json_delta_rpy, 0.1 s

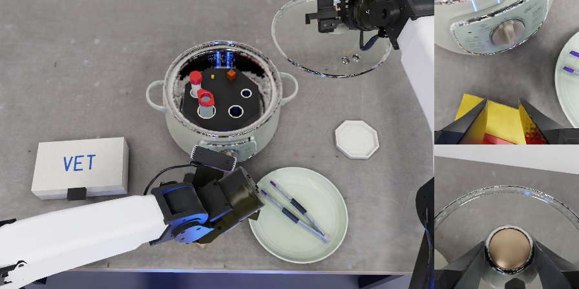R 567 -195 227, 71 13 -70, 17 -98 0, 45. L 250 26 100, 57 -5 -82, -25 -96 -11, 29. Camera -1 5 754, 47 2 -88, 4 -100 0

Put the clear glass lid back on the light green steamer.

{"right": {"position": {"x": -3.3, "y": 7.9, "z": 0.3}, "rotation": {"roll": 0.3, "pitch": 0.0, "yaw": 0.8}, "grip": 0.00}, "left": {"position": {"x": 0.7, "y": -1.0, "z": 0.1}, "rotation": {"roll": -0.3, "pitch": -0.9, "yaw": 0.8}, "grip": 0.34}}
